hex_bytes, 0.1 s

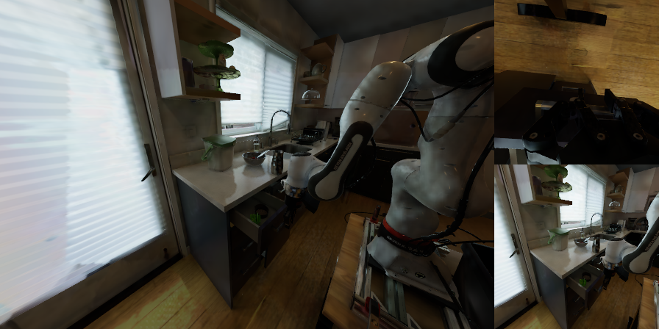R 207 494 515, -2 100 -1, -59 -2 -81, 39. Camera 413, 0 36 93, 100 -1 0

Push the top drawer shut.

76D7EC80B7EC7A181C8BA
